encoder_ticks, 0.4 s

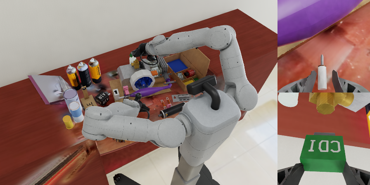R joints -133 87 122 -86 -19 -5 17, 632 21 263, 77 25 -59, -32 95 -3, 44. L joints 148 31 -114 -126 -88 4 8, 391 102 50, 46 -54 -70, -76 -64 0, 23. Camera -363 525 1178, 57 -31 -76, -48 -88 0
536,3039,3437,1068,1829,1995,2239,44,3732,2397,753,620,1045,2093,2136,23

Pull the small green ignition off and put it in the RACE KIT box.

631,2975,3410,910,2001,2067,2417,0,3732,2397,753,620,1045,2093,2136,24
